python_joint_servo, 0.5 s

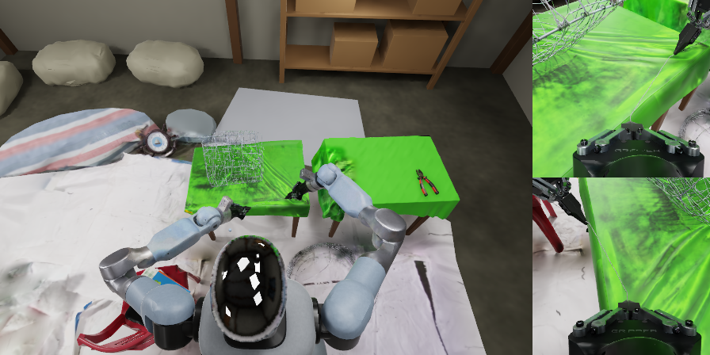R joints 11 54 -59 59 37 -15 -54, 602 -101 33, 9 57 -81, 99 -16 -1, 1. L joints 15 -41 40 -97 -62 31 -4, 550 78 23, 52 -49 -70, -68 -74 2, 1. Camera -96 -44 1261, 56 3 -83, 2 -100 -3
right.servo_j([0.200, 0.949, -1.027, 1.033, 0.652, -0.262, -0.951])
right.gripper.move(0.001)
left.servo_j([0.266, -0.708, 0.698, -1.699, -1.088, 0.537, -0.076])
left.gripper.move(0.001)

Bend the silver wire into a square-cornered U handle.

right.servo_j([0.079, 0.825, -0.897, 1.322, 0.835, -0.602, -0.530])
right.gripper.move(0.000)
left.servo_j([0.314, -0.778, 0.684, -1.759, -1.296, 0.528, -0.497])
left.gripper.move(0.000)
